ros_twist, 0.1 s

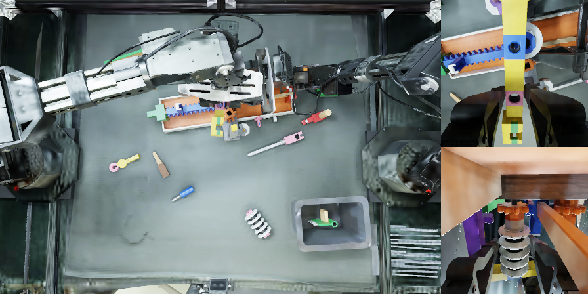R 184 -15 92, -12 99 2, -99 -12 0, 40. L 131 -1 148, -3 0 -100, -4 -100 0, 20. Camera -5 -7 717, 7 1 -100, 1 -100 0

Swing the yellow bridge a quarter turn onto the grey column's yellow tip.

right_twist: {linear: {x: 0.000, y: 0.000, z: 0.000}, angular: {x: 0.00, y: 0.00, z: 0.00}}
right_gripper: {position: 0.000}
left_twist: {linear: {x: 0.000, y: -0.017, z: -0.004}, angular: {x: 0.00, y: 0.00, z: 0.12}}
left_gripper: {position: 0.016}
